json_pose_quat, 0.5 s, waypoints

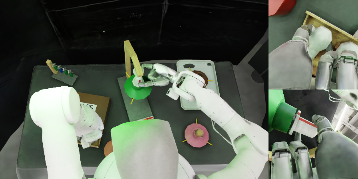R 459 1 326, -27 94 -21, -95 -23 20, 45, tips -53 -67 200, -49 -123 200, -26 -78 97, -6 -80 91, 13 -86 81. L 270 252 38, -47 -8 -88, 47 82 -33, 45, tips -49 71 197, -49 127 198, -25 79 97, -4 81 92, 15 86 82. Camera 48 38 1169, 40 -2 -92, -3 -100 0
{"right": {"position": [0.459, 0.001, 0.326], "rotation": [0.322, -0.570, 0.529, 0.540], "gripper": 0.045, "thumb": [-0.053, -0.067, 0.200], "index": [-0.049, -0.123, 0.200], "middle": [-0.026, -0.078, 0.097], "ring": [-0.006, -0.080, 0.091], "little": [0.013, -0.086, 0.081]}, "left": {"position": [0.270, 0.252, 0.038], "rotation": [0.222, -0.278, -0.928, 0.110], "gripper": 0.045, "thumb": [-0.049, 0.071, 0.197], "index": [-0.049, 0.127, 0.198], "middle": [-0.025, 0.079, 0.097], "ring": [-0.004, 0.081, 0.092], "little": [0.015, 0.086, 0.082]}}

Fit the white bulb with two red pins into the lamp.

{"right": {"position": [0.460, 0.001, 0.326], "rotation": [0.322, -0.570, 0.530, 0.540], "gripper": 0.048, "thumb": [-0.052, -0.068, 0.200], "index": [-0.049, -0.122, 0.200], "middle": [-0.026, -0.077, 0.097], "little": [0.013, -0.087, 0.081]}, "left": {"position": [0.265, 0.252, 0.058], "rotation": [0.222, -0.278, -0.928, 0.109], "gripper": 0.028}}
